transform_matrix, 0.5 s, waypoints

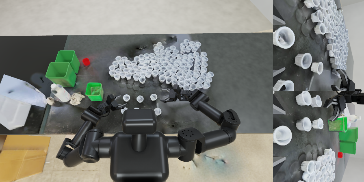R 430 -184 113, 24 87 -42, 96 -27 0, 81. L 394 125 89, 53 -73 -42, -81 -59 0, 81. Camera -91 0 1195, 46 1 -89, 0 -100 -2
right matrix: 0.109 0.964 0.243 0.430 0.408 -0.267 0.873 -0.184 0.906 0.005 -0.423 0.113; gripper: 0.081
left matrix: 0.250 -0.810 0.530 0.394 -0.344 -0.586 -0.734 0.125 0.905 0.001 -0.425 0.089; gripper: 0.081

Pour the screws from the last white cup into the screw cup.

right matrix: 0.108 0.964 0.243 0.430 0.407 -0.266 0.874 -0.184 0.907 0.005 -0.421 0.112; gripper: 0.082
left matrix: 0.245 -0.815 0.526 0.413 -0.345 -0.580 -0.738 0.125 0.906 0.000 -0.423 0.088; gripper: 0.082
